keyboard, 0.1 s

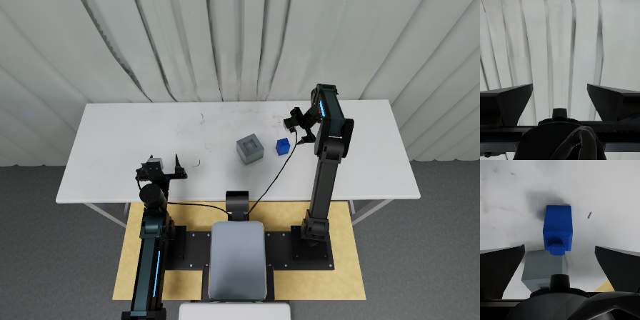R 226 960 610, -39 91 -10, 28 2 -96, 84. L -272 821 431, -3 5 100, -100 1 -3, 84. Camera 1081, -1 89 46, 100 1 0

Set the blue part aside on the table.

-
